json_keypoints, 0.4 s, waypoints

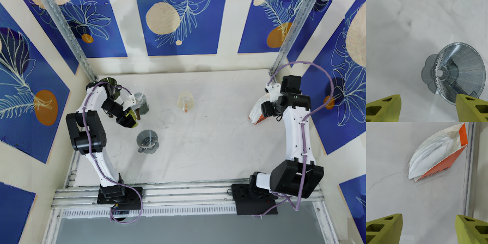R 304 -387 235, 49 -14 -86, 11 -97 22, 47. L 321 242 142, -11 -61 -79, -89 -30 36, 49. Camera -187 -2 971, 51 1 -86, -2 -100 -3
{"right": {"points": [245.2, -370.5, 338.3, 300.7, -354.3, 227.9, 308.2, -419.7, 242.6]}, "left": {"points": [334.4, 314.9, 236.1, 290.1, 231.7, 154.2, 351.3, 252.2, 129.4]}}

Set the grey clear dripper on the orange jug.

{"right": {"points": [245.0, -370.4, 338.4, 300.4, -353.8, 227.9, 308.0, -420.0, 242.8]}, "left": {"points": [303.9, 295.8, 213.1, 268.3, 207.5, 132.4, 322.5, 237.9, 104.1]}}
